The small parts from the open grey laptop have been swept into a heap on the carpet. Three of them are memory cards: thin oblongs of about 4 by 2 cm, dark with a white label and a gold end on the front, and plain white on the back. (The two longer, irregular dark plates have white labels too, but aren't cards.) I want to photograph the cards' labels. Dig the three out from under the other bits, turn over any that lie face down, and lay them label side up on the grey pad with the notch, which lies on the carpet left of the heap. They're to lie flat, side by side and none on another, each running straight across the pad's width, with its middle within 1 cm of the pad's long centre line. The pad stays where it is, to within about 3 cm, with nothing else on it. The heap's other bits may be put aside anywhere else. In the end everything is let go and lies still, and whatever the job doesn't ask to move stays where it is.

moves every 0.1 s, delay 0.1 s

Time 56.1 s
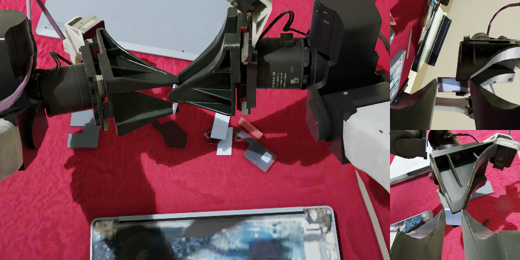C570 R491639314400508505508540591019 L493645315595516527504409540042

R501496503501503500490 L499498497
R501495503501503500490 L499498497
R501496502500503500490 L499497497
R501496502501503500490 L499497497
R501496502501503499490 L499498497
R501496502500503499490 L499498497
R501496502501503500490 L499497497
R501495503501503500490 L499497497
R501496502500503500490 L499498497
R501496502501503500490 L499497497
R501496502501503500490 L499498497
R501496502500503499490 L499498497
R501496502500503499490 L499498497
R501496502501503500490 L499498497
R501495503501503500490 L499497497
R501496502500503500490 L499498497
R501496502501503500490 L499498497
R501496502500503500490 L499497497
R501496502500503500490 L499498497
R501496502500503500490 L499498497
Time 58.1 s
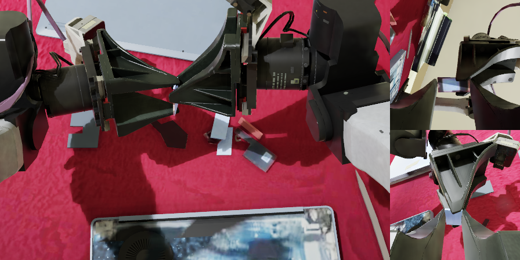C570 R491639314400508505508540591019 L493645315595516527504408540042

R501496502500503500490 L499498497
R501496502501503500490 L499498497
R501496502500503500490 L499498497
R501497501 L499498496
R501497501 L499499497
R501497501501502499514 L499499497
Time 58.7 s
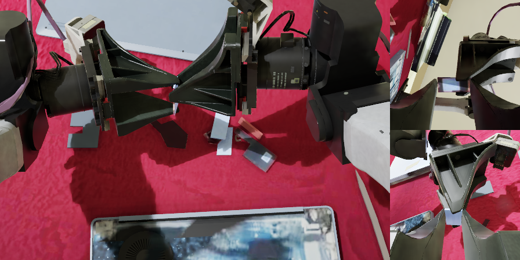C570 R491639314400508505508541591019 L493645315595515527503408540042

R501497501501502499514 L499499497
R501496501501502500511 L499499497
R501495501503502500500 L499500498
R501495501503502500500 L499500498
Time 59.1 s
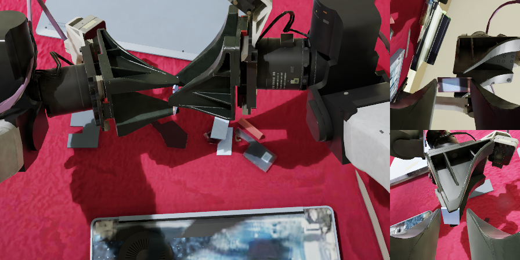C570 R491640314401509506509542590032 L493645315595515526503409540042

R500495501503502500500
R513489509503506499500 L490495503503497505490
R525485517504510499500 L480490507507495509490
R528482519505511499500 L479486510514495511490
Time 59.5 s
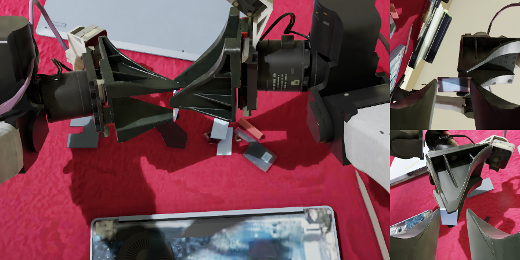C570 R493641314401510507510545589033 L492647313595520526505414550042

R525483519504515494500 L475484512523497516490
R514487512500515490500 L476490511523498521490
R505489509501515487500 L476498510524499526490
R502488511502515485500 L474503512525499529490
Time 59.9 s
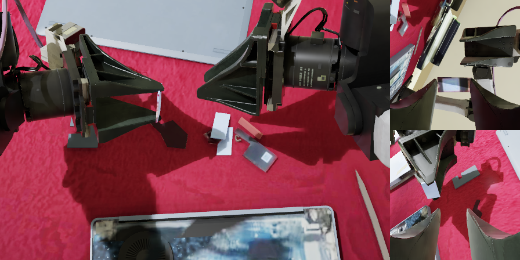C570 R501643318405521521529553580033 L486645313591531528516412544042

R500488511502515484500 L473504512525500531490
R500487513503515484500 L472504513524500532490
R501486514502516484500 L472505512522500532490
R501486514501516484500 L471505511519501532490
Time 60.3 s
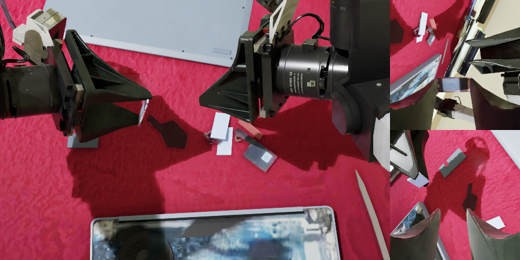C570 R502648317414541530549555567033 L481648313581549533540413530042

R501490514499516484500 L470506511517501532490
R501493513497516484500 L470506511516501532490
R502495513496517484500 L470505510515501532490
R502496513496517484500 L471504509513502532490
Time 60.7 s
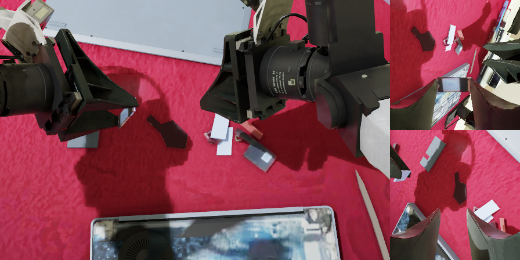C570 R503651317428560535568551553033 L474652313566565537562425522042

R502498513495517484500 L471507507512503532490
R502501513494517484500 L474510504510504532490
R503505513493517484500 L474510503509504532490
R503508512493517484500 L474510501508504532490
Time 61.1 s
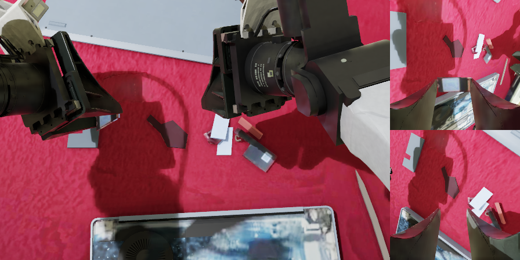C570 R504653317446575537583543535033 L469656314548577541581443514042

R503508512493517484500 L473511500507504532490
R502506512493517484500 L472513499506505532490
R502506512493517484500 L471513499505505532490
R502506512493517484500 L471512499505505532490
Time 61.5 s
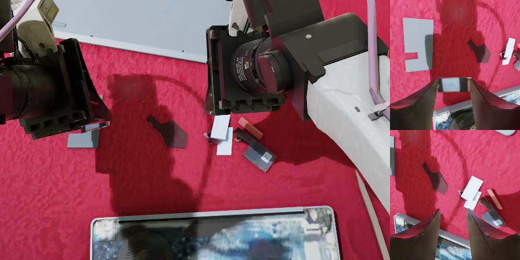C570 R505658317465588531594531516033 L464660313528586543594466507042

R502507512494517484500 L472516499503505531490
R502507512494517484500 L474519498502505530490
R502507511494517484500 L480523497500505524490
R502508511494517485500 L487526496498504518490
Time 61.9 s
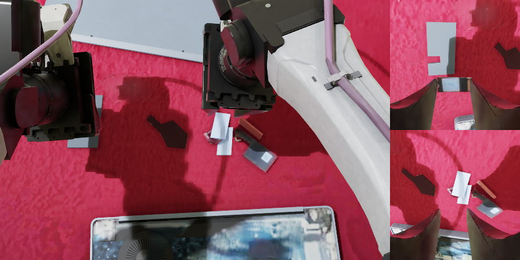C570 R507662317486597521599514498033 L460665313511589545599488500042

R500504512498512489500 L490521497498503513490
R498507511500510491500 L491517497497502509490
R497508508499508491500 L491513496497501507490
R496506506500506493500 L492511497497500506490
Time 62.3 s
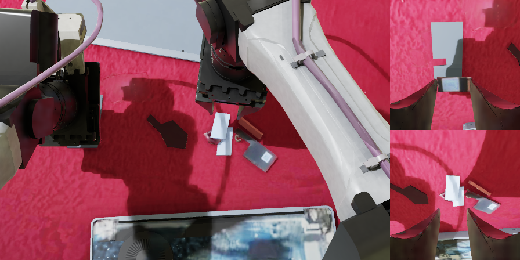C570 R508664318500599515599503485033 L459667313506589546600494498042

R494509506501503495500 L492511497497500506490
R495507504502501496500 L492511498497500506490
R495506503502500497500 L493510498497500506490
R495507502501499497500 L493510498497500505490
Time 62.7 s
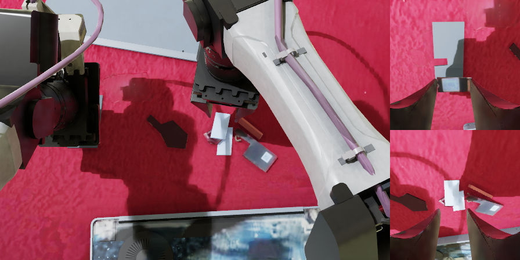C570 R508668318503599513598499482033 L459667313506589546600495498042

R494509502501499497500 L493510498497501505490
R494511502501499497500 L494510498497501505490
R494509502501499497500 L494510498497501505490
R495505502502499498500 L493510498497500505490
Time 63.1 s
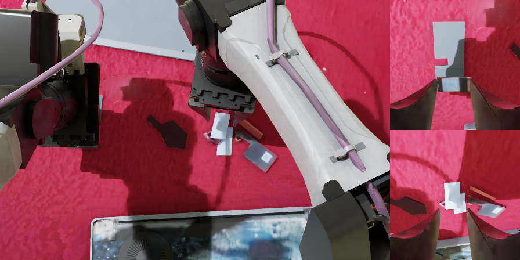C570 R507670318505599511598497482033 L459667313506589546600495498042

R496504503502499498500 L494510498497500505490
R496502503502499498500 L494510498497500505490
R497502503502499498500 L494510498497500505490
R497502503502499498500 L494510498497500505490
R497502503502498498500 L494510498497500505490
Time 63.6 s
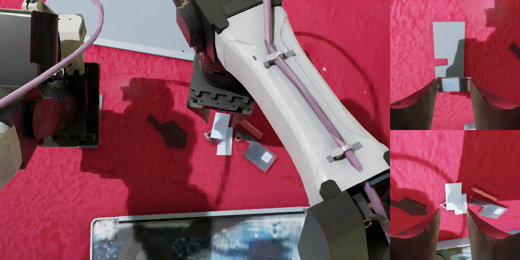C570 R507671318505599511598497482033 L459668313505589545600495498042

R497502503502498498500 L495508498498501504490
R497502503502498498500 L496504499499501503490
R497502503502498498500 L497502499
R497502503502498498500 L498502499
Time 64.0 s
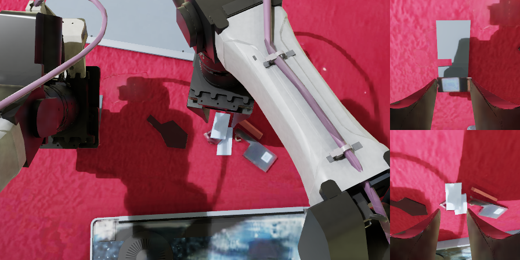C570 R507671318505599511598497482033 L457670312503590544600498498042

R497502503502499498500 L499502499
R497500504
R498498504
R499497504
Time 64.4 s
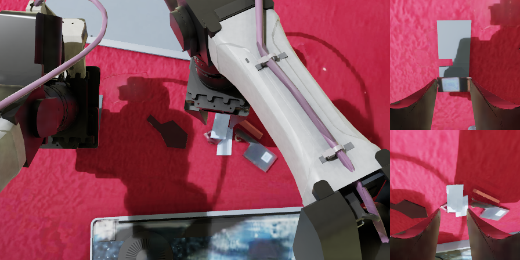C570 R506672318507599512598495483033 L457670312502590544600499497042

R499497503
R499498502
R500498502
R500498502
R500498501
R499498501
R500498501
R500498501
R500498501
R500498501
R500498501
R501500503 L500501501
R503502505 L500502502502500500490
R505503507502501501500 L501503503
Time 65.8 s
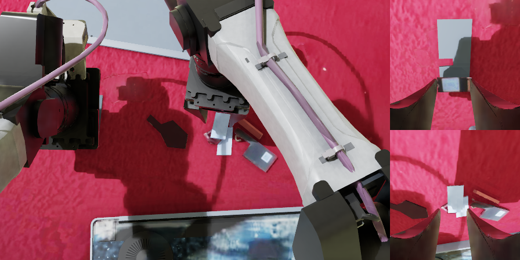C570 R506672318507599512598495483033 L457671313502590544600499497042

R506504508 L500503502502500500490
R506504504 L500502502
R510505501499502499500 L500502502502500500490
R512506503 L500502502
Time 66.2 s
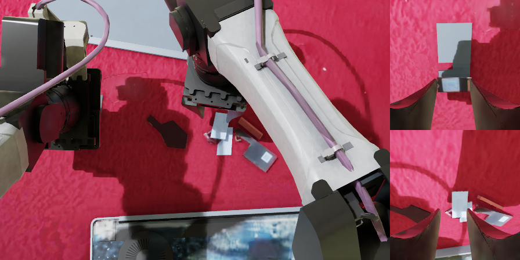C570 R505672320505599515598498483033 L457672313502589546600499497042

R514508504 L500503502502500500490
R515509505499503500500 L501503502503500500490
R513509503 L501503501
R511508499 L500504499500500500490
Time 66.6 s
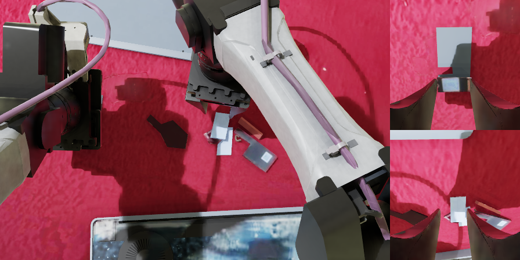C570 R507673322505599516598498481033 L457673314502588548600499497042

R508505498 L500504500499500500490
R507504498 L500504500
R507504499 L500506499498500500490
R507504499 L500506499
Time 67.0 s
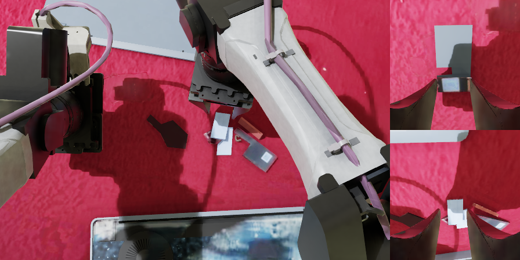C570 R507673322505599516598498481033 L458675313502588547600499497042

R507504499 L500506499
R507504499 L499508498497500500490
R500500500500500500500 L500500500500500500490
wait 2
R502500501
R502500501 L500501500500500500514
R502500501 L500501500500500500509
R502500501 L501500500500500500506
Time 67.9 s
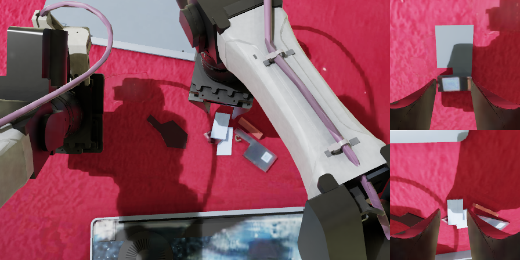C570 R507673322505599516598498481033 L456675313500588547600502497051

R502500501 L503501499
L503501499
L503501499
L503501499
L503501499
L503501499
L503501499
L503501499
L503501499
L503501499
L503501499
R498501499 L503501499
R496502497499499500500 L503501499
R496503496 L503501499
R495504495499498499500 L503501499
R493504494 L503501499
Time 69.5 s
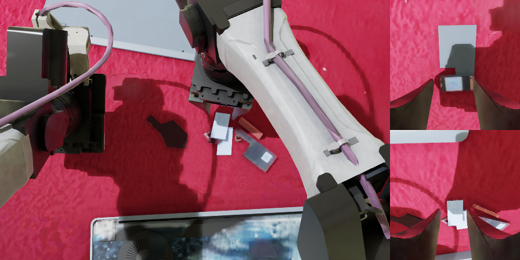C570 R507674322505599516598498481033 L456675313500588547600501497051

R493504493499497499500 L503501499
R495507493498498499500 L503501499
R498510494497499499500 L503501499
R499511495497499499500 L503501499
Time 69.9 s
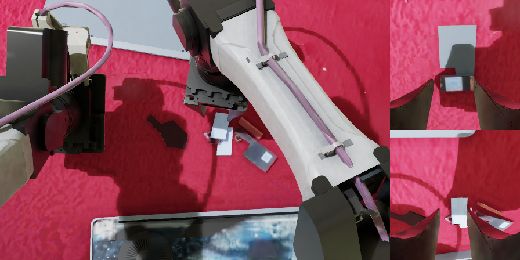C570 R506674321505599516598498482033 L456675313500588547600501497051

R499512495497499499500 L503501499
R499511495497499499500 L503501499
R499511495497499499500 L503501499
R500514494497499498500 L503501499
R500500500500500500500 L503501499
L503501499
L503501499
L503501499
R500501500500500500476 L503501499
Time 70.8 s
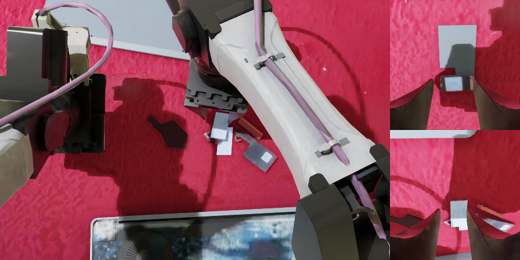C570 R506676321506599515598497482033 L456675313500588547600501497051

R500501500500500500476 L503501499
R499501499500500500487 L503501499
L503501499
L503501499
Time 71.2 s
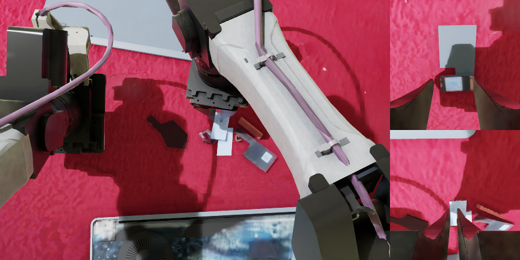C570 R506675321506599515598497482008 L456675313500588547600501497051

L503501499
L503501499
L503501499
L503501499
L503501499
L502501499
L503501499
R500501498 L503501499
L503501499
L503501499
L503501499
R502500500500500500532 L503501499
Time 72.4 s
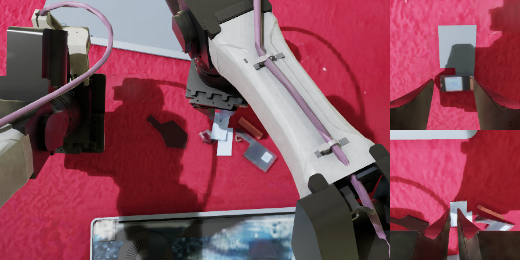C570 R506676321506599515598497482008 L456675313500588547600501497051

R503500502500501500532 L503501499
R506500503500501500518 L503501499
R508500504 L503501499
R507500504 L503501499
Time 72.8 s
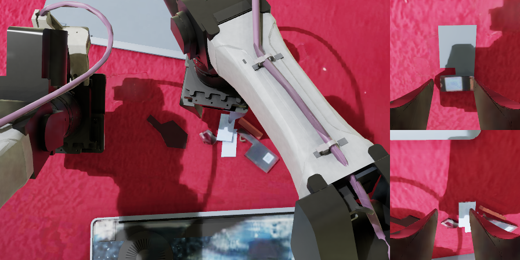C570 R505676321505599516598497483040 L456675313500588547600501497051

R506500503 L503501499
R506500503 L503501499
R506500503 L503501499
R506500503 L503501499
R506500503 L503501499
R506500503 L502501499
R505500503 L503501499
R505500503 L503501499
R503500502 L503501499
R502500502 L503501499
